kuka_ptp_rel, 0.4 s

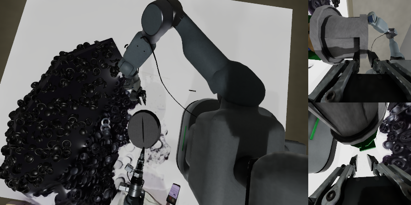R joints 26 49 -118 79 64 12 -49, 335 -182 201, -32 56 -77, 94 9 -32, 30. L joints 8 -31 86 -83 -112 25 68, 279 80 324, -4 -100 1, 0 1 100, 21. Camera 246 -89 1187, 2 -12 -99, -99 -16 0

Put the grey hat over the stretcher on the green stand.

R: GRIP(29.9)
L: PTP_REL {A1 1.70, A2 -2.26, A3 0.15, A4 3.37, A5 0.22, A6 -1.04, A7 1.57}
L: GRIP(0.0)
